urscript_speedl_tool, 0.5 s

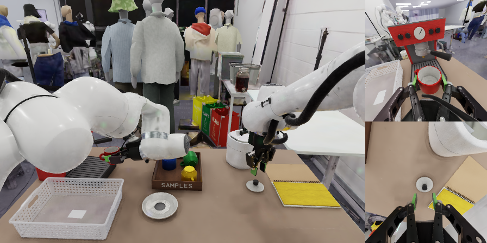R 305 538 758, 0 100 0, 87 1 50, 45. L -284 515 820, -89 33 31, 35 6 94, 62. Camera 624, 1 40 92, 100 -1 0

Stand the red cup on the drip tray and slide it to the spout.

speedl(in_tool([0.000, 0.000, 0.000, 0.00, 0.00, 0.00]), a=5) # right
rq_move(116) # right
speedl(in_tool([-0.007, -0.011, 0.060, 0.05, 0.09, -0.10]), a=5) # left
rq_move(187) # left
